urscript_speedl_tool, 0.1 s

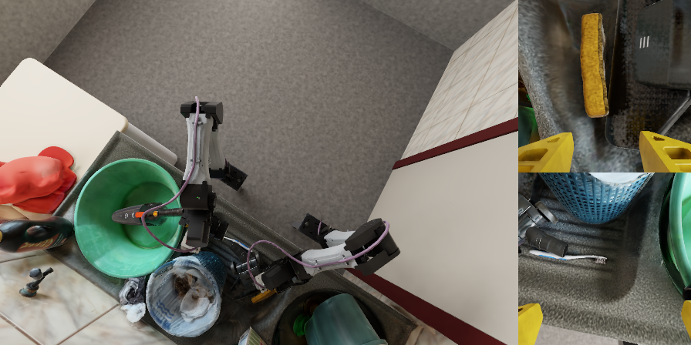R -184 877 -57, -14 91 -38, -94 -1 34, 94. L 59 1031 -266, -25 82 -52, -43 38 82, 43. Camera 1149, 0 99 15, 100 0 0

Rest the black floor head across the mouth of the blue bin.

speedl(in_tool([0.000, 0.000, 0.000, 0.00, 0.00, 0.00]), a=5) # right
rq_move(0) # right
speedl(in_tool([0.000, 0.003, 0.004, -0.03, -0.01, 0.00]), a=5) # left
rq_move(136) # left
